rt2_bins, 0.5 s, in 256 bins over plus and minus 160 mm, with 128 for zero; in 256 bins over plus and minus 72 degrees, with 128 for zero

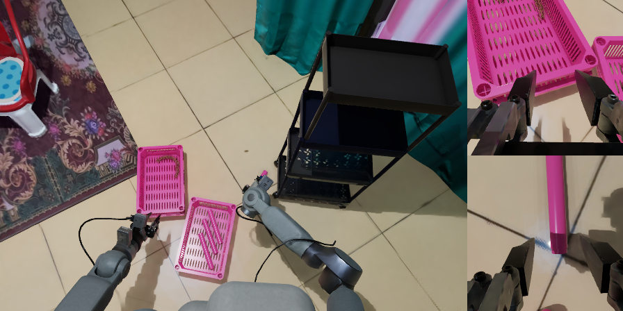R 550 -31 59, 39 0 -92, -49 -84 -21, 44. L 397 344 169, 73 -22 -65, -20 -97 10, 37. Camera 68 50 1516, 41 1 -91, 6 -100 2

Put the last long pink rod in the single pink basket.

0 141 127 100 128 128 128 138 128 128 128 128 128 128 159
